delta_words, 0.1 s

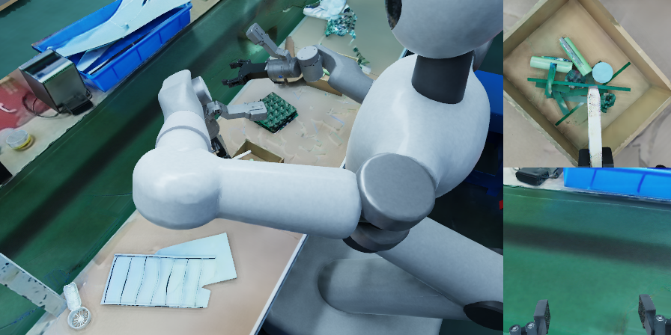R -64 780 924, -89 35 28, 29 -4 96, 70. L -60 809 608, 30 95 6, 30 -3 -96, 9. Camera 933, 0 81 59, 100 0 0

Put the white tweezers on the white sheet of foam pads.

R right 15 down 8 near 36 ccw 9 tipright 9 close 4 L left 17 down 5 near 48 tipnear 4 ccw 11 tipleft 4 close 5
